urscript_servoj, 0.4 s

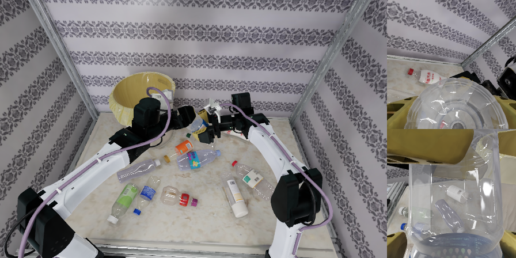R joints 14 112 103 -33 -69 -31, 411 -26 303, 1 97 -24, 99 -4 -12, 79. L joints -31 93 86 -7 8 -39, 428 10 356, 74 -62 -26, -36 -70 62, 60. Camera -65 -26 848, 65 1 -76, 3 -100 1
servoj([0.2433, 1.9525, 1.8041, -0.5699, -1.1964, -0.5440]) # right
rq_move(39) # right
servoj([-0.5375, 1.6193, 1.5001, -0.1308, 0.1450, -0.6800]) # left
rq_move(92) # left

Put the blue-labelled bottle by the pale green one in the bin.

servoj([0.2397, 1.9452, 1.7880, -0.5520, -1.2046, -0.5390]) # right
rq_move(32) # right
servoj([-0.5388, 1.6165, 1.4915, -0.1193, 0.1499, -0.6891]) # left
rq_move(202) # left
